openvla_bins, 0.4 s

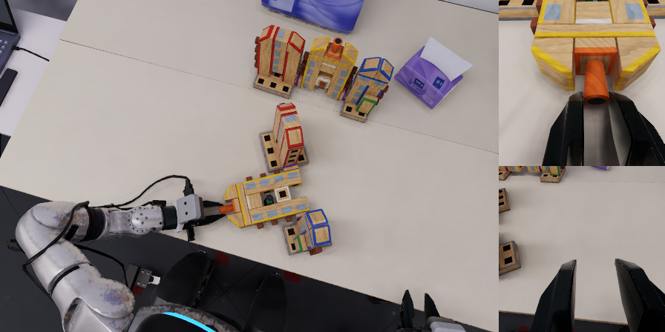R 297 234 675, 16 -73 67, 98 19 -3, 30. L -67 100 851, 88 -6 47, 21 94 -28, 18. Camera 857, 0 -29 -96

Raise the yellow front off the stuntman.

128 128 128 128 128 128 96 127 125 117 127 129 128 46
